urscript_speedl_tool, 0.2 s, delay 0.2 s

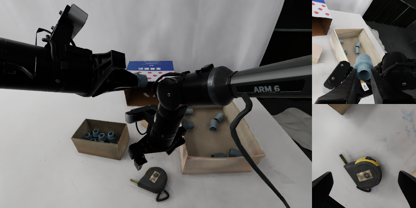R -10 388 249, -23 97 0, 80 19 56, 95. L -57 158 263, 69 48 54, 72 -54 -44, 18. Camera 482, -1 63 77, 100 1 0

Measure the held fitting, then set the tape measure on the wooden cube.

speedl(in_tool([-0.008, -0.015, 0.005, -0.07, -0.08, -0.48]), a=5) # right
rq_move(9) # right
speedl(in_tool([0.002, -0.003, 0.001, 0.00, 0.01, -0.01]), a=5) # left
rq_move(255) # left
